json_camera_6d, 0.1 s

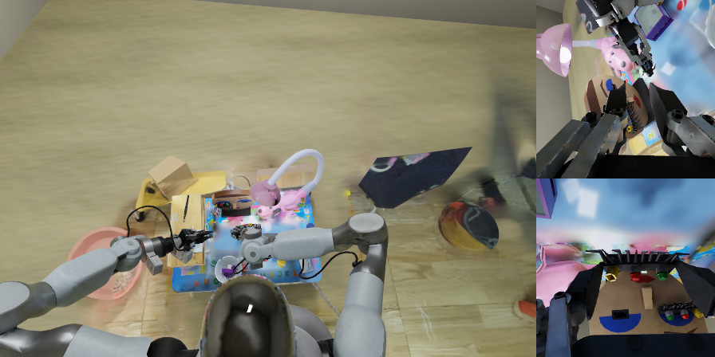R -99 202 1274, -20 -8 98, -97 18 -18, 69. L -217 207 1131, 75 -10 65, -31 81 49, 22. Camera 1288, -1 -47 -88
{"right": {"position": [-0.099, 0.202, 1.274], "rotation": [0.157, 0.981, 0.115, -0.967, 0.176, -0.185], "gripper": 0.069}, "left": {"position": [-0.217, 0.207, 1.131], "rotation": [0.582, 0.571, -0.579, -0.314, 0.815, 0.487], "gripper": 0.022}}

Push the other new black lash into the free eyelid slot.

{"right": {"position": [-0.095, 0.150, 1.278], "rotation": [0.086, 0.985, 0.150, -0.994, 0.095, -0.052], "gripper": 0.050}, "left": {"position": [-0.217, 0.207, 1.131], "rotation": [0.581, 0.572, -0.579, -0.315, 0.814, 0.488], "gripper": 0.022}}
